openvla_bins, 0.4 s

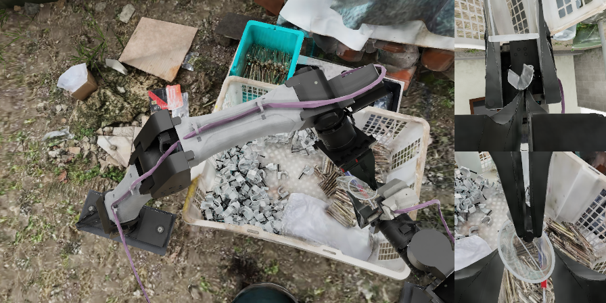R 271 75 792, -46 -73 50, 85 -53 -1, 46. L 260 56 714, 53 66 53, 80 -59 -7, 3. Camera 1224, -13 -21 -97

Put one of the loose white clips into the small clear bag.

128 128 128 128 128 128 132 128 129 131 127 127 128 0
